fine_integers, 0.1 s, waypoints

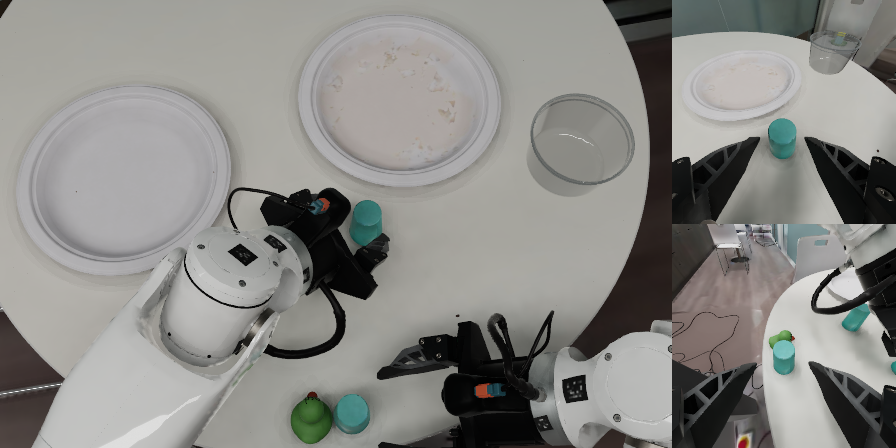R 219 -51 75, 25 73 -64, 95 -32 0, 59. L 429 -98 48, 38 -63 -68, -86 -51 0, 53. Camera 168 20 750, 35 -12 -93, -31 -95 0
21918,-5113,7549,-20113,-14348,-9371,5933,42931,-9780,4763,22235,-12696,9787,5273

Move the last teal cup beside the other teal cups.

21757,-5148,7512,-20148,-14339,-9331,6004,43013,-9731,4713,22249,-12725,9763,5602
